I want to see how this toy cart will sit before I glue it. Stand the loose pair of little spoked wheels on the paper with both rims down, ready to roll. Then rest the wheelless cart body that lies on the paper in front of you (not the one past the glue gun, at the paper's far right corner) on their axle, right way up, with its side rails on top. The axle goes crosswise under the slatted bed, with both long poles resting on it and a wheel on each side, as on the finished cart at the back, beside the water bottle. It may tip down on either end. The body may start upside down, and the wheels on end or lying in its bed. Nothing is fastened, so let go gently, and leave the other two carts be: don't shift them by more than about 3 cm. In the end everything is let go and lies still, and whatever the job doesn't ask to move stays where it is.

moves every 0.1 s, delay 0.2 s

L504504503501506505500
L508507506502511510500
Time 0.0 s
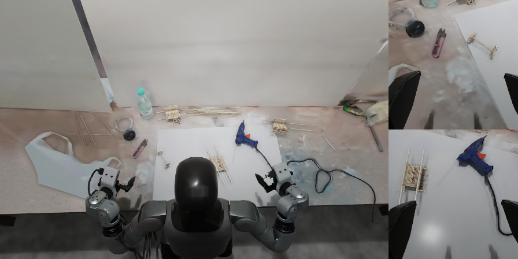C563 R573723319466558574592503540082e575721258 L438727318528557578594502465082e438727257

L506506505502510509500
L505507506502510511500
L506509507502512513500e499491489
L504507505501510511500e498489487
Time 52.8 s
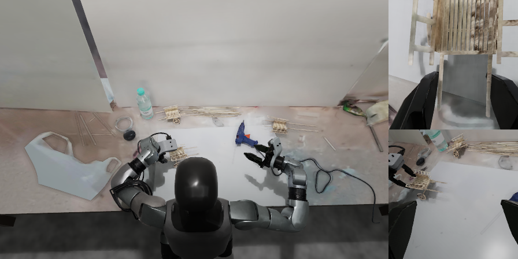C563 R560722341424533556564548560081e585707273 L471757344527596510525503403046e437714306

R503503499 L499499503
R503503499 L499499503
R502503499 L499499502
R502502499
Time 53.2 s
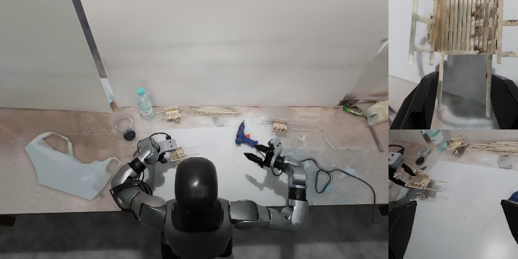C563 R560722341424534555565547560081e585708273 L471757344528596510526502403046e437714306

hold
hold
hold
hold
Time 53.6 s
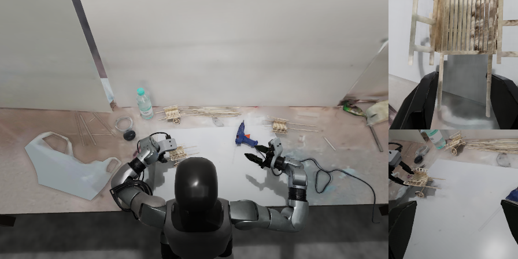C563 R560723341424535556565547559081e585708273 L471756345528595510527503404046e437714306

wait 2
L500502500
L500503500
L500504501
L500504501
L500504501
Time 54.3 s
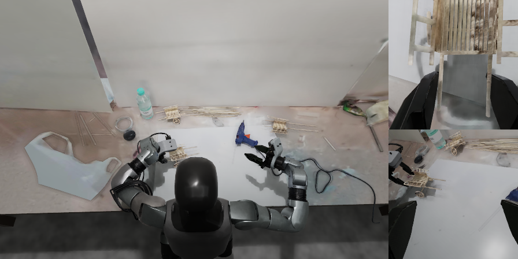C563 R560723341424535556565547559081e585708273 L471757344528595510526502404046e437715306

L500504500
L500504500
L500505500
L500505501e499497501
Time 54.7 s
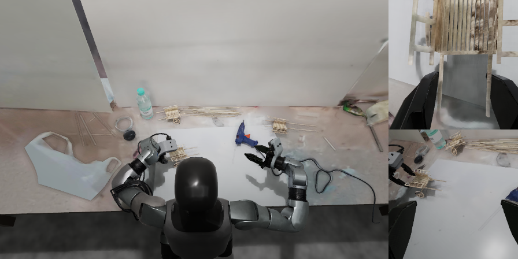C563 R560723341424535556565547559081e585708273 L472758344528595510526502404046e438715306

L499504501e499496501
L501504498
L501504499
L500504499
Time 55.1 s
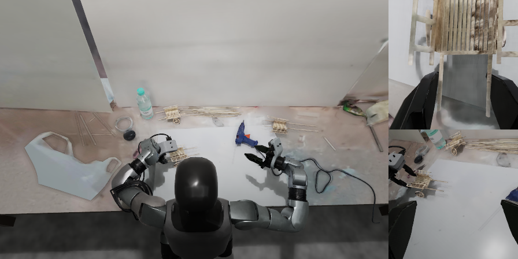C563 R560723341424535556565547559081e585708273 L471760345528596511526503404046e437715306

L501505499
L501506498
L501506498
L500505498
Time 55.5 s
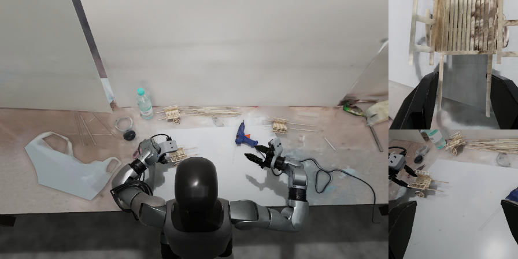C563 R560723341424535556565547559081e585708273 L471761345527596511527503404046e438716305

L501505499
L501505499
L500506499
L500505499
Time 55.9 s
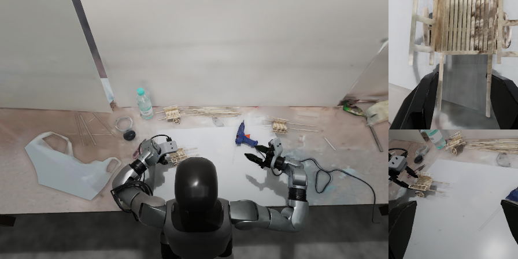C563 R560723341424535556565547559081e585708273 L472762345528595511527503404046e438716305

L500505499
L501505499
L500505499
L500504499
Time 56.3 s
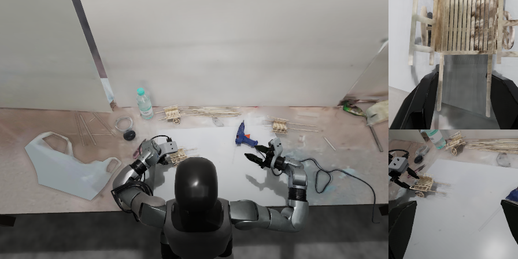C563 R560723341424535556565547559081e585708273 L472764345528595510527503404046e438717305

L500505499
L500505499
L500506499
L499505499
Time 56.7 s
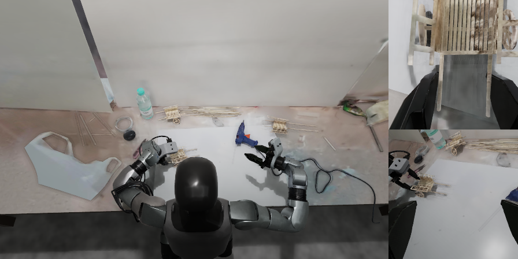C563 R560723341424535556565547559081e585708273 L472765345528595510527502404046e438718305

L499506498
L500500500500500500490
hold
hold
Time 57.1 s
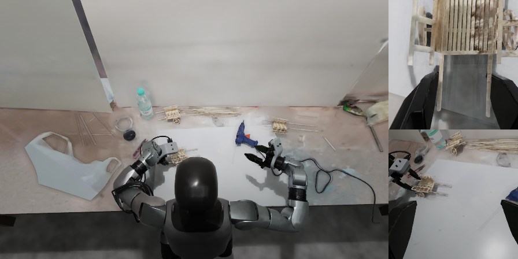C563 R560723341424535556565547559081e585708273 L472765345529595511526503403046e438718305

hold
L499500500500500500520
L499501500500500500520
L500500500500500500513
hold
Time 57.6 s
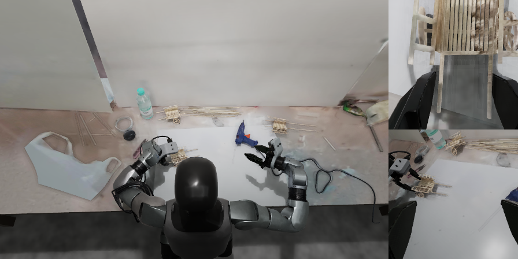C563 R560723341424535556565547559081e585708273 L472765345529595511526503403057e438718305

hold
hold
hold
L496477498500500500509
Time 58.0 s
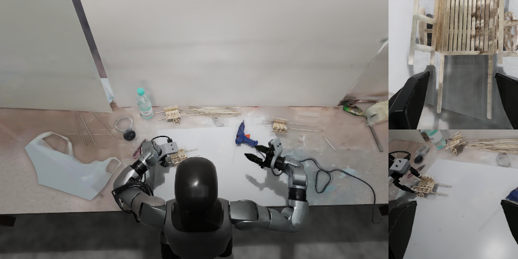C563 R560723341424535556565547559081e585708273 L472765345529595511526503403064e438717305

L491454497500500500509
L491437496500501499514
L493436494499501498510
L497460495499501498505
L501484496
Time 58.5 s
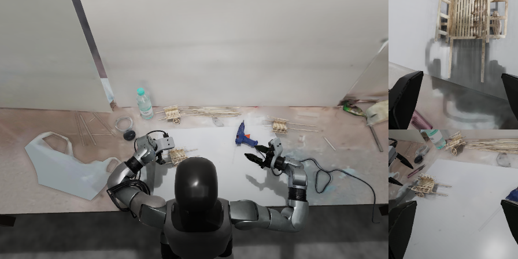C563 R560723341424535556565547559081e585708273 L468749345527595513526506404079e435710305

L503498497
L502499499
hold
hold
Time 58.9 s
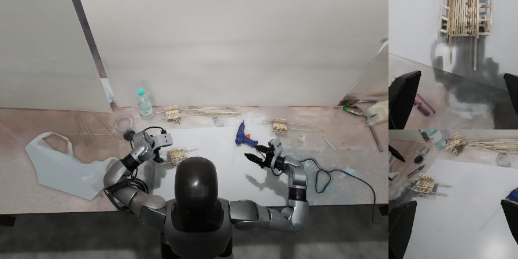C563 R560723341424535556565547559081e585708273 L467743344528595512526505403081e434705306

hold
hold
hold
hold
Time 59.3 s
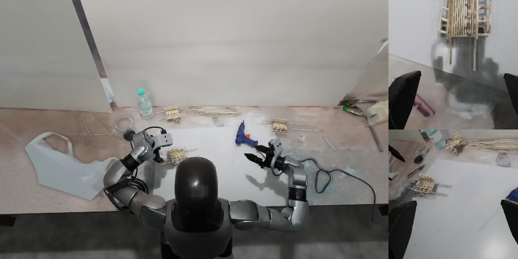C563 R560723341424535556565547559081e585708273 L468742344528595512526505403081e433705306

hold
hold
hold
hold
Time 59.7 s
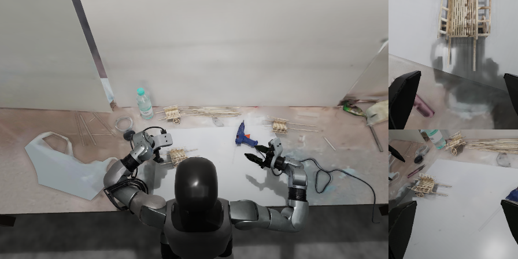C563 R560723341424535556565547559081e585708273 L468742344529595512526504403081e434705306

hold
hold
hold
hold
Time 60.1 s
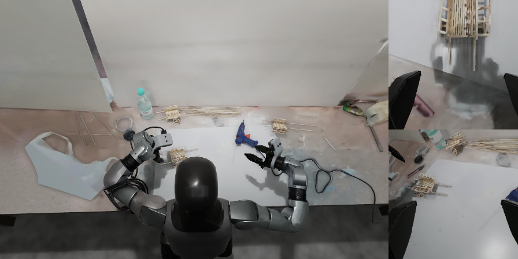C563 R560723341424535556565547559081e585708273 L468742344529595512526504403081e434705306

hold
hold
hold
hold
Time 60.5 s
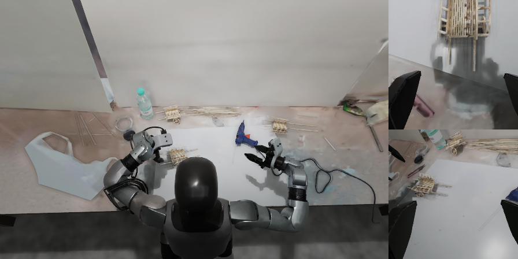C563 R560723341424535556565547559081e585708273 L468742344529595512526504403081e434705306

done
